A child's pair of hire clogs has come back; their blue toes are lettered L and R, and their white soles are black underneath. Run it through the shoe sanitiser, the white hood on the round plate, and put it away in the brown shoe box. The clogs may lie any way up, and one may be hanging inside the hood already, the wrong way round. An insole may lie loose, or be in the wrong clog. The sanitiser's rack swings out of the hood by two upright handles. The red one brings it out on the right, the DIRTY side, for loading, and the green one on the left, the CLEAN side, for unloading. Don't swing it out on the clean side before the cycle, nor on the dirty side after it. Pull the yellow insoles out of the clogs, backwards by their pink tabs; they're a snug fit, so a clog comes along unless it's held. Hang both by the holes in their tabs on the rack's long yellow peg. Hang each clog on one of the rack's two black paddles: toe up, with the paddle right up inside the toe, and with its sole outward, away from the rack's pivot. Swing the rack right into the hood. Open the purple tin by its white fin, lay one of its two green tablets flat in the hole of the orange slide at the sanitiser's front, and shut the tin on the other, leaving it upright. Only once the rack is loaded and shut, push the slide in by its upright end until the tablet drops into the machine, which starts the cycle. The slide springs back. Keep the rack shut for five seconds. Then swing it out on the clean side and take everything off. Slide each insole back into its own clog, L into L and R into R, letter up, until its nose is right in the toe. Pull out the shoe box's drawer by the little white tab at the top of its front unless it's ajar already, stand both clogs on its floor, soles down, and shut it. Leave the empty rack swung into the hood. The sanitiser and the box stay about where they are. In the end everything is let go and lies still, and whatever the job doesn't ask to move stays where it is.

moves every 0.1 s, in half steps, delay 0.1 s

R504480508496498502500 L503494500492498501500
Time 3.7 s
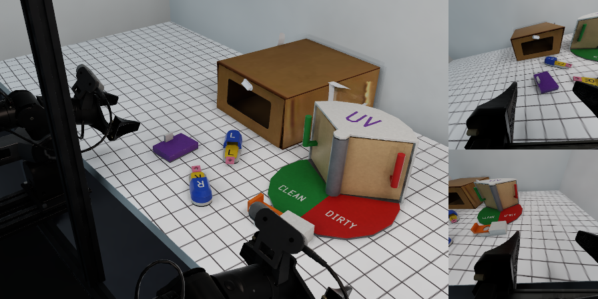C532 R533622368571538560563505422100 L445622489572534560557520420100

R505458516492494504500 L506486499486498502500
R514438531488492506500 L510476500478496503500
R520430540485490506500 L514470501472494501500
R525430547484488508500 L517470501467492500500
R516452535488492506500 L513478500476494499500
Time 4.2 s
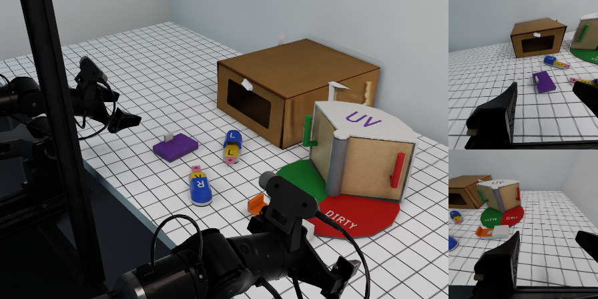C532 R536612373567544560566504425100 L446619489569543558558514420100

R521460539488492506500 L516480499477494500500
R530462546487492508500 L520480500473492502500
R539454555484490508500 L524476501468490503500
R530464540489492504500 L520482500476492502500
R533474543488492506479 L522484501476492502500
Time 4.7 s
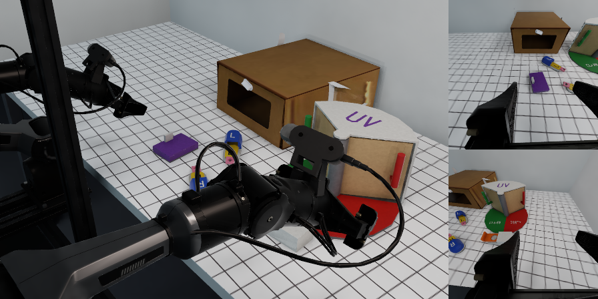C532 R542602382561552560570500429100 L449615489566554553562501422100

R538478552487488508479 L525486504475492503500
R547474564488488509490 L531482506474490505500
R535480547491490506500 L525484504480492503500
R538488546491490506480 L528488503478492503495
R544496554490490507480 L530490507478490506495
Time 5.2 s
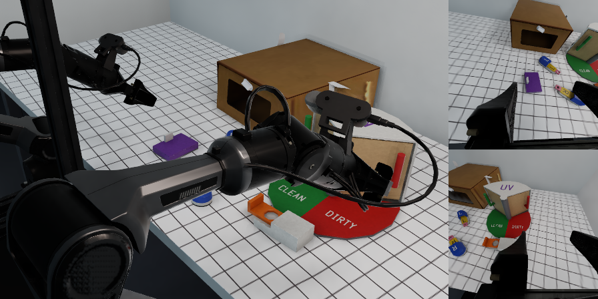C532 R549597392554559560575499434074 L454612490562563547566490426099

R554494564490488507491 L537488508474490508500
R539496547494492505500 L529490505479490504500
R539504547494490505480 L532494504479490504493
R544506554494490505480 L538496503474488505493
R553510563491488506491 L544496506472488507500
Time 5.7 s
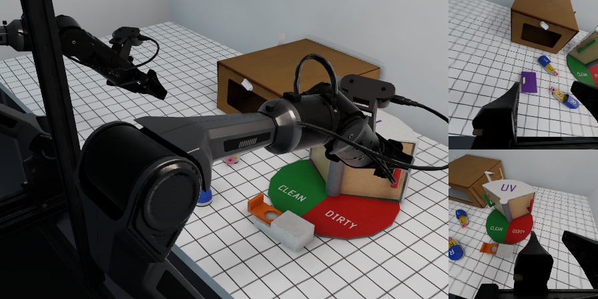C532 R559597403547565560580498440045 L460611491556572541571484432092

R538510546494490505500 L533496503479492504500
R538516546494490505488 L534500501478490506494
R540522553492488507488 L540504503477488507494
R550526563492488507495 L548506504473486509500
R536520545494490505500 L536504502479490504500
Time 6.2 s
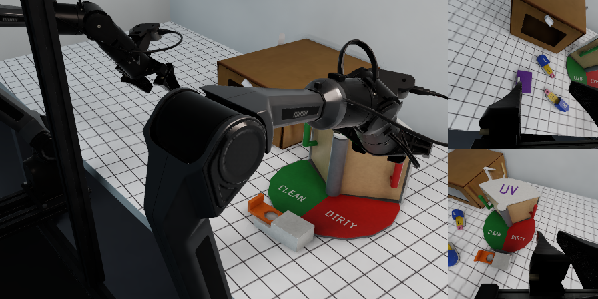C532 R568601414540570559584499445029 L467611493549581533577478440085

R533526545495490504500 L537508501478490506493
R535534549495488506500 L543512500477488507493
R542540560495488506500 L549516502474486511500
R529532545496490505500 L537512501480488507500
R526536542496490505500 L541518499478488509493
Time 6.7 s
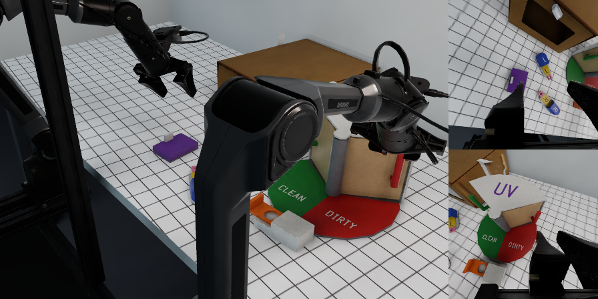C532 R577608424533574559587500451029 L475614494541588524583475450079

R525542549496490505500 L552524497474484511493
R525542549496490505500 L552526497476484512500
R517536538498492503500 L558534496473482515500
R508526529 L562544494469482517500
R503514522 L549536495475484513500
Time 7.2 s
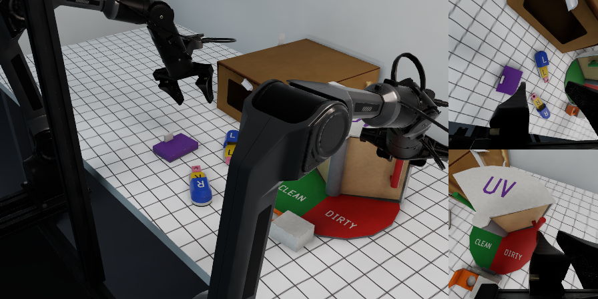C532 R582616431529576558589501455029 L485619495531594514590476463072

R501506516 L549542492476484515500
R502500511 L553550490474482518500
R501496508 L547546491476484515500
R501496508 L540546487478484516500
R501496508 L534542485482486514500
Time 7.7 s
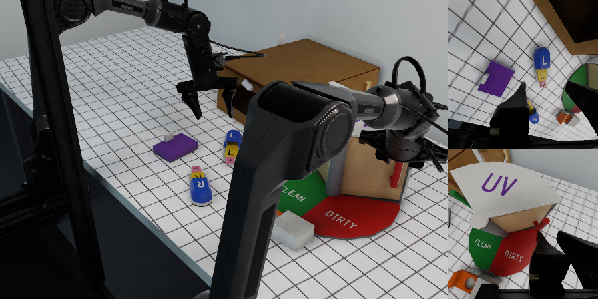C532 R582618433527577558590502456029 L496629495519598501595482476072

R502496507 L532540484483488512500
R502496507 L528536486486490512500
R502496507 L521528489487490510500
R502498507 L517522488488492509500
R502498507 L511518488490494507500
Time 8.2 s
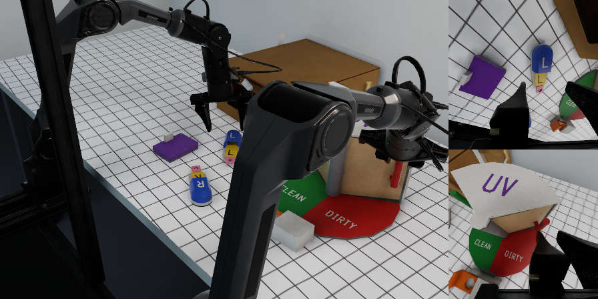C532 R582618433527577558590502456029 L501637494512599494598487485072

R502498504 L511516488492494507500
R502498504 L511514488494494505500
R502498504 L511514488494494505500
R502498504 L510514490494496505500
R502498504 L509510492494496505500
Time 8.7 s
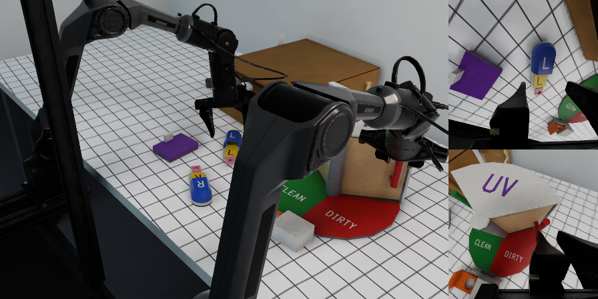C532 R582618433527576558590501456029 L503640493509599491599490489072

R502498504 L506504492495498504500
R502498504 L503502492
L502500491
L502500491
L502500491
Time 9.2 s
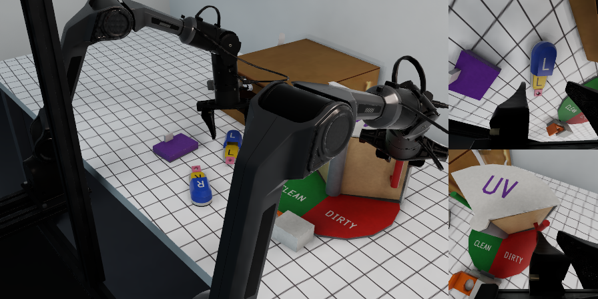C532 R583618434528576559590501456029 L504641493508599490599491489072

L502500491
L502500491
L502500494
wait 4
R502504504 L501508498
R504508508 L501516498502500497500
R509514514 L501530496505500496500
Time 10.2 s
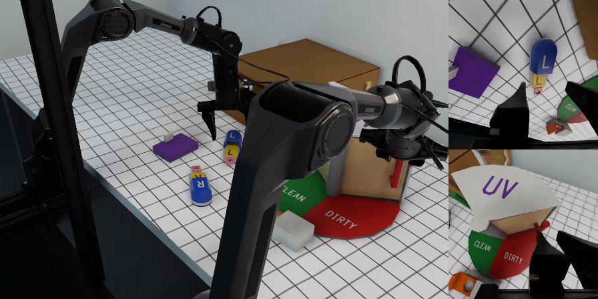C532 R583618434528576559590501456029 L504642492507599489599492490072

R514518521 L502544494506498495500
R515520524 L504542495506498495500
R513520522 L503540500505500496500
R513520520 L502534501
R512520517 L500532503
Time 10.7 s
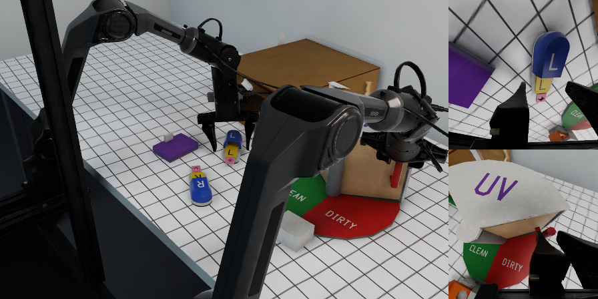C532 R585622438527576559590501457029 L505649490509599491599490490072

R510516513 L500526503
R507512510 L500522503
R505504506 L499514502
R503500502 L497510500
R502498501501502498495 L497506500
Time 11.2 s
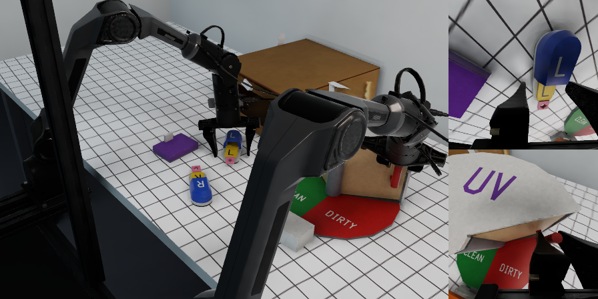C532 R586626441527576558590501457029 L505652490509599492599490491072

R502498501501502498495 L497506500
R502498501500502500492 L499506502
R501500498500502500492 L499506502
R501500498500502500492 L499506502
R501500498500502500492 L499504502
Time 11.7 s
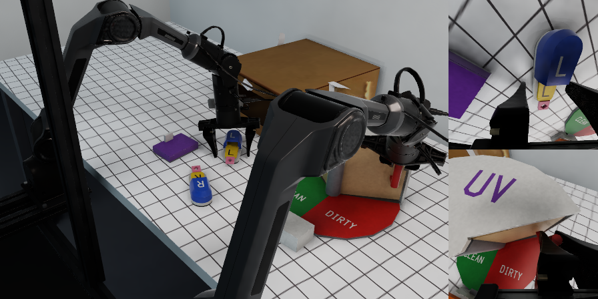C532 R586625441528576559590501457017 L505652490509599491599490491072

R501500498500500500493 L498504503
R502500497500500500494 L497504500
R502500497500502500495 L497504500
R502500497500502500495 L496504502
R502500497500502500506 L496504502502500501495
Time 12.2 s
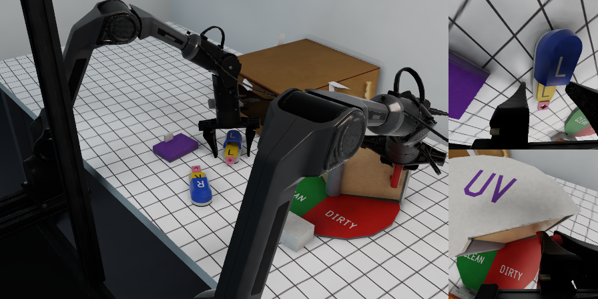C532 R586625441528576559590501457015 L505653490509599492599490491072

L497504500502500501495
L497504500500500500492
L496504502500500500492
L496504502503500500492
L496504502503500500492
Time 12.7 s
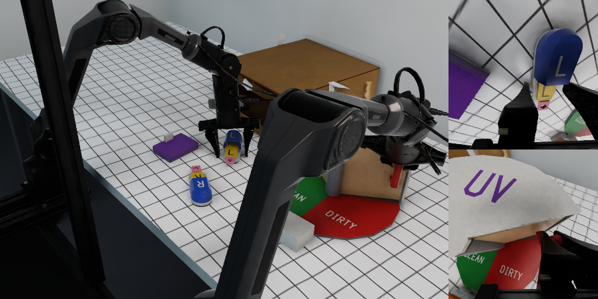C532 R586625441528576559590501457015 L505653490509599492599490490061

L498502503500502500492
L498502503501502498492
L499502502503502500492
L499502502502500501492
L499502502500500500492
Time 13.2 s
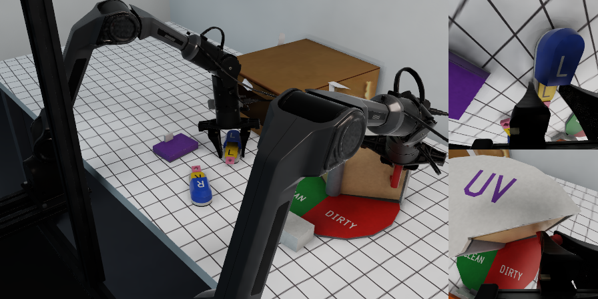C532 R586625441528576559590501457015 L505653490509599492599490490046

L498502503500502500492
L498502503502502501492
L499502502502500501495
L499502502500500500495
L498502503501502498506
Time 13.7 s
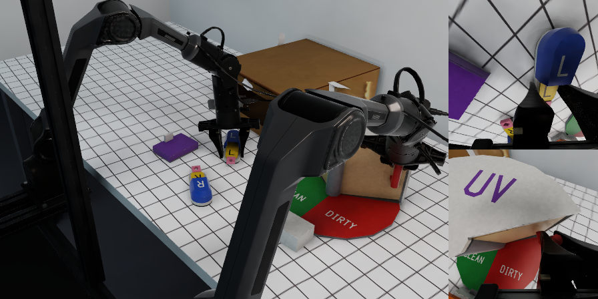C532 R586625441528576559590501456015 L505653490509599492599490490043

hold
hold
hold
hold
hold
R494500485500506500500
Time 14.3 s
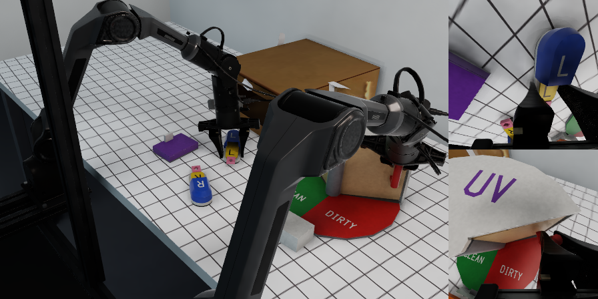C532 R586625441528576559590501456015 L505653490510599492599490490043

R489500472500512500500
R474500452500522500500 L500492500
R460500437497526500500 L500482500
R448500436496526499500 L498462499
R445500440496522499500 L500444500
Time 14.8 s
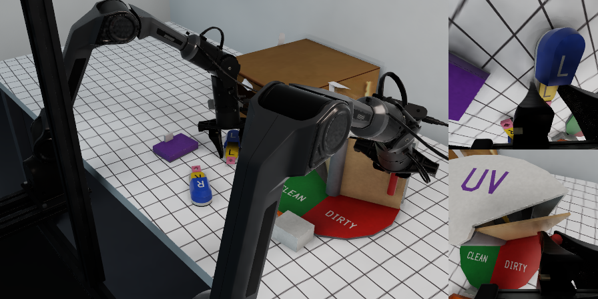C532 R582625434536575555582503442015 L505653490510599492599489490043

R448498453497518498500 L502438501
R449498461497516498500 L505440504
R453498469497514498500 L505458504
R455496473497514498500 L504470505
R456496479494512498500 L504478505
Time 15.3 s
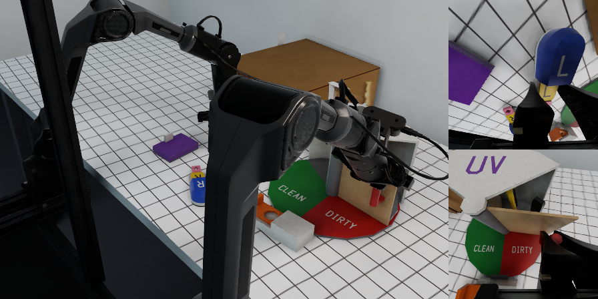C532 R571625426545575549572502430014 L505646489509599491599490489043

R455496480494512498500 L504478505
R451496482494512498500 L505478506
R445496483494514498500 L505480506
R436496489492516497500 L505478506
R428496493491516496500 L505478506
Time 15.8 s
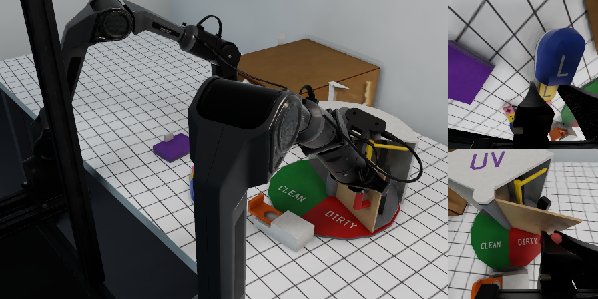C532 R563625423550575543562504422015 L505646489509599491599490489043

R419494504492516494500 L505480506
R415494513494516495500 L504480505
R414494527496518495500 L504480505
R418492538496518495500 L504480505
R444492530496510495500 L505480506
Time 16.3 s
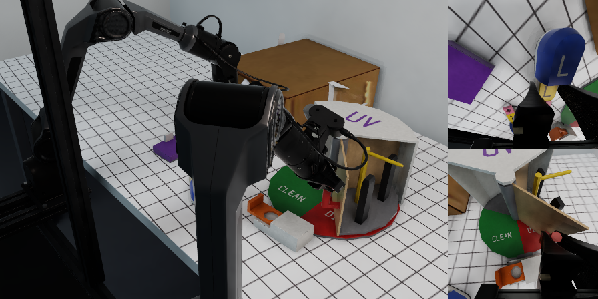C532 R548625425557575533549501413015 L505646489509599491599490489043

R452492536498506496500 L505480506
R454492543498504496500 L505482504
R454492548498502496500 L503486502
R462492544 L502486504
R469492541497494498500 L502486504
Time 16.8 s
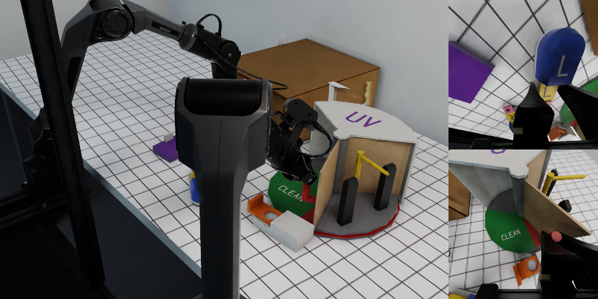C532 R539625430561575526539500408014 L505645489510599491599489489043

R477492537497496498500 L502486504
R478492539496496495500 L503488502
R478494539496492495500 L503488502
R480494540496490495500 L503488502
R481492538496486495500 L503490502
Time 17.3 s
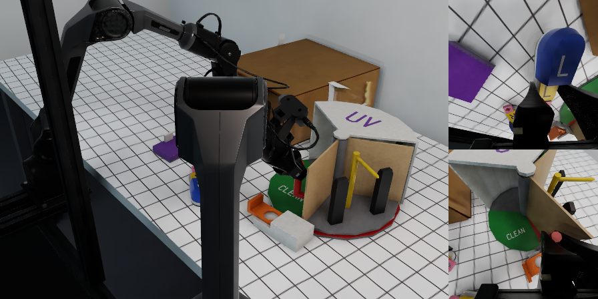C532 R537625433562575522533500406014 L505645489510599492599489489043

R483494539496486495500 L503490502
R483494539496486495500 L503492502
R484494538496486495500 L503492502
R487494533496484495500 L502492501
R491494528496484495500 L502494501
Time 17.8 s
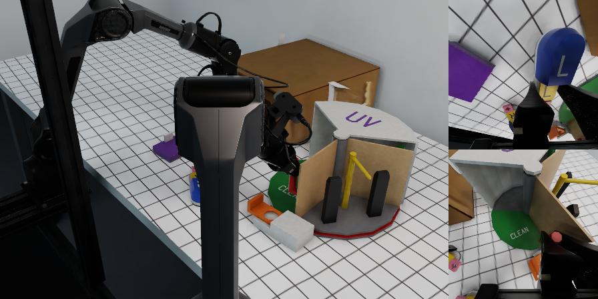C532 R535625436562575521531500405015 L505644490510599492599489489043

R492494527496484495500 L502494501
R492494527496484495500 L502496501
R491494526496484495500 L502496501
R491494526496484495500 L502494501
R492494527496484495500 L502496501
R493494525496484495500 L502496501
R493494525496484495500 L502496501
R491494526496484495500 L502496501
R491494526496482495500 L502496501
R491494526496484495500 L502496501
R493494525496484495500 L502496501
R493494525496484495500
R493494525496484495500
R491494526496482495500
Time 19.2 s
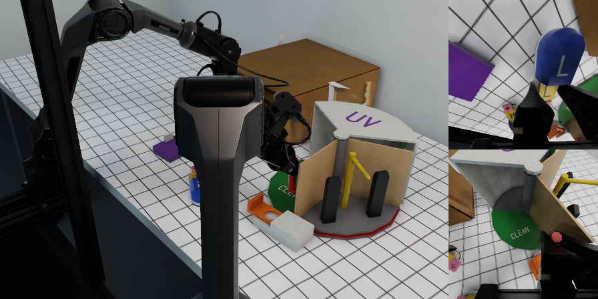C532 R535625436562575521531500405015 L505643490510599492599489489043

R491494526496482495500
R493494522496484495500
R493494522496484495500
R494494521496484495515 L501488498501492496490
R494494521496486495515 L501476496502488491490
